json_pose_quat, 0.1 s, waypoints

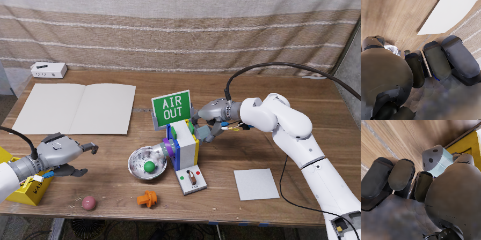R 581 -94 126, -9 24 -97, -94 -33 0, 46, tips -17 -139 238, -16 -193 238, 4 -138 136, 28 -137 128, 36 -151 114. L 471 270 129, 32 -14 -94, 88 -33 35, 46, tips -59 141 223, -57 196 224, -24 140 124, -1 144 121, 16 150 113. Camera 27 -1 824, 66 -2 -75, -1 -100 1
{"right": {"position": [0.581, -0.094, 0.126], "rotation": [0.073, -0.809, 0.574, 0.105], "gripper": 0.046, "thumb": [-0.017, -0.139, 0.238], "index": [-0.016, -0.193, 0.238], "middle": [0.004, -0.138, 0.136], "ring": [0.028, -0.137, 0.128], "little": [0.036, -0.151, 0.114]}, "left": {"position": [0.471, 0.270, 0.129], "rotation": [0.152, 0.810, 0.560, 0.090], "gripper": 0.046, "thumb": [-0.059, 0.141, 0.223], "index": [-0.057, 0.196, 0.224], "middle": [-0.024, 0.140, 0.124], "ring": [-0.001, 0.144, 0.121], "little": [0.016, 0.150, 0.113]}}

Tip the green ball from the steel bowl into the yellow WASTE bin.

{"right": {"position": [0.581, -0.094, 0.127], "rotation": [0.076, -0.809, 0.574, 0.105], "gripper": 0.000, "index": [-0.015, -0.192, 0.238]}, "left": {"position": [0.471, 0.219, 0.111], "rotation": [0.165, 0.862, 0.473, 0.080], "gripper": 0.037, "thumb": [-0.057, 0.145, 0.222], "index": [-0.055, 0.191, 0.223]}}
